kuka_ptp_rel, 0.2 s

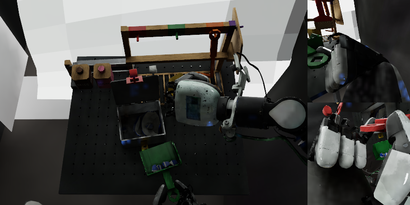R joints 5 -49 54 -123 39 2, 460 -108 214, 10 4 -99, -10 -99 -5, 17, tips 52 100 73, 53 57 77, 28 80 14, 41 79 -2, 54 79 -14. L joints 65 -113 55 -16 -77 -119, 276 -42 88, 95 27 -14, 27 -96 1, 18, tips 39 -95 72, 39 -51 74, 23 -73 15, 37 -72 0, 53 -72 -12. Camera 147 -12 851, 43 0 -90, -4 -100 -2

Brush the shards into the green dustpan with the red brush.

R: PTP_REL {A1 1.43, A2 -3.54, A3 5.45, A4 -0.20, A5 3.00, A6 0.94}
R: GRIP(0.0)
L: PTP_REL {A1 -1.83, A2 1.30, A3 -0.85, A4 -2.26, A5 -0.28, A6 -0.65}
L: GRIP(0.0)
